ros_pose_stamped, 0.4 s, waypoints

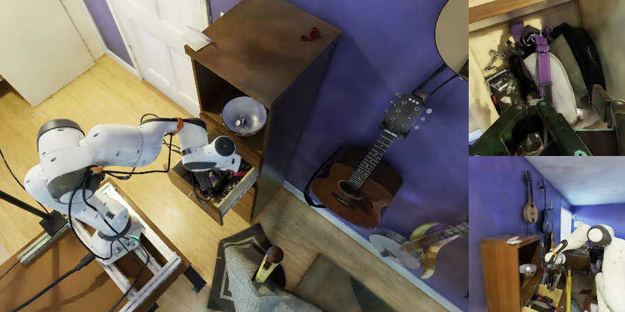R 429 -110 158, 3 29 -96, 23 93 29, 46. Camera 108 -554 1327, 33 31 -89, 69 -72 0
pose: {position: {x: 0.4286, y: -0.1104, z: 0.1577}, orientation: {x: -0.118, y: -0.982, z: -0.149, w: 0.004}}
gripper: {position: 0.0456}

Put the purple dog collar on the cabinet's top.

pose: {position: {x: 0.4508, y: -0.1144, z: 0.0636}, orientation: {x: -0.087, y: -0.984, z: -0.154, w: 0.035}}
gripper: {position: 0.0461}
